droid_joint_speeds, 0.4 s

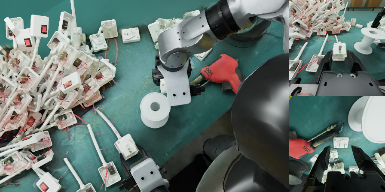R joints -104 -38 115 1 15 3 50, 260 -62 38, -2 -1 -100, 49 87 -2, 53. L joints 27 43 -39 -31 -17 -9 36, 186 115 42, 94 -12 -33, -12 -99 0, 34. Camera 63 165 770, 27 -20 -94, -62 -78 -1

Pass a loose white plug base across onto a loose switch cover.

[0.06, 0.05, 0.02, 0.04, -0.02, 0.02, -0.04, 0.35, -0.02, -0.02, -0.01, 0.06, 0.02, -0.01, 0.00, 0.71]
